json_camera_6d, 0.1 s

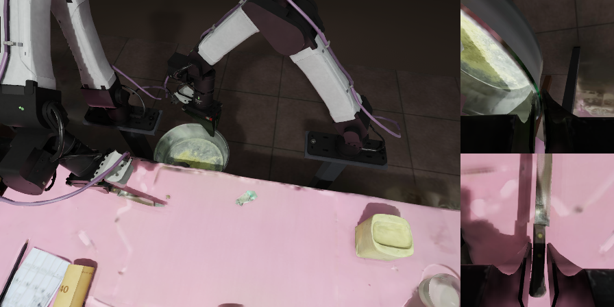R -284 76 627, 41 59 70, -26 81 -53, 17. L -59 -69 840, -13 70 70, 45 -59 67, 6. Camera 637, 0 -49 -87
{"right": {"position": [-0.284, 0.076, 0.627], "rotation": [0.875, -0.033, -0.484, -0.260, 0.810, -0.526], "gripper": 0.017}, "left": {"position": [-0.059, -0.069, 0.840], "rotation": [-0.884, -0.401, 0.241, 0.451, -0.592, 0.668], "gripper": 0.006}}

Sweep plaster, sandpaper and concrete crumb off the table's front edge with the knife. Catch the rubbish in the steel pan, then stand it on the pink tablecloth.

{"right": {"position": [-0.283, 0.077, 0.626], "rotation": [0.872, -0.044, -0.487, -0.259, 0.804, -0.536], "gripper": 0.000}, "left": {"position": [-0.060, -0.069, 0.840], "rotation": [-0.884, -0.401, 0.241, 0.451, -0.591, 0.669], "gripper": 0.000}}
